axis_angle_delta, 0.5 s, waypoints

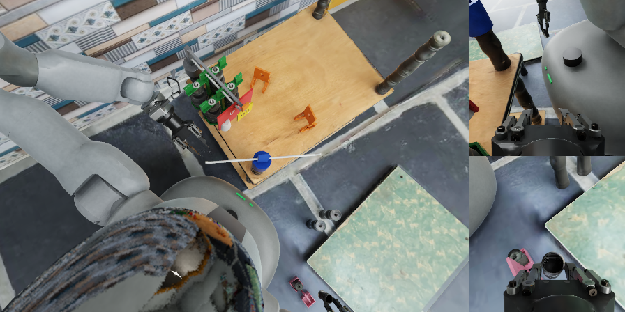R 124 -502 115, 21 54 -82, 72 -65 -24, 34. L 213 231 385, 3 -75 -66, -95 17 -24, 39. Camera 128 8 1257, 16 14 -98, 67 -75 0

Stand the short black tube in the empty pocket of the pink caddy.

right position: -5.7 0.7 -2.2; rotation: 0.87 0.46 0.21 5.5; gripper: 0.0
left position: 0.0 0.0 0.0; rotation: 0.89 0.33 -0.30 0.1; gripper: 4.0
